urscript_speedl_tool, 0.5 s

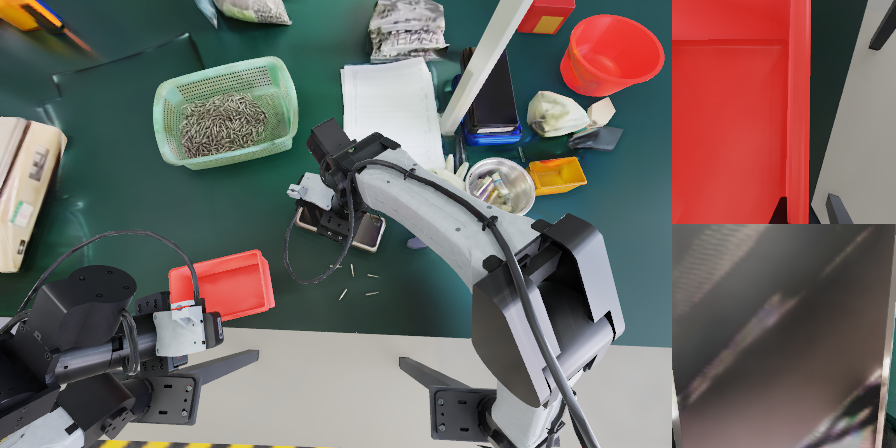R 1 580 198, -15 99 1, 37 5 93, 73. L -203 491 4, 49 85 20, 22 10 -97, 3. Camera 609, -1 95 31, 100 1 0

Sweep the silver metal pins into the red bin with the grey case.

speedl(in_tool([-0.078, 0.038, 0.030, 0.11, 0.00, -0.33]), a=5) # right
rq_move(172) # right
speedl(in_tool([0.139, 0.203, 0.075, -0.20, 0.01, 0.37]), a=5) # left
rq_move(255) # left
